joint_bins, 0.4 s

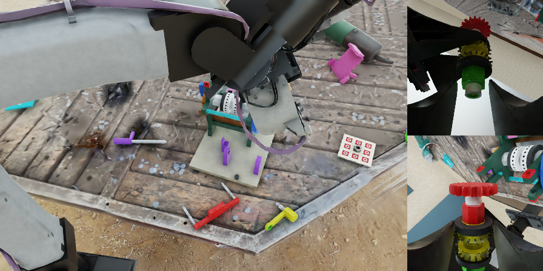R joints 24 109 109 -55 -31 76, 374 -6 262, 25 67 -70, -58 -48 -66, 47. L joints -60 93 89 -43 -40 110, 325 6 298, 81 -12 -57, -19 87 -46, 39. Camera -82 1 558, 61 15 -78, 15 -99 -8

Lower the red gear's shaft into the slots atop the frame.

128 128 128 128 128 128 5 128 137 146 119 130 53 114
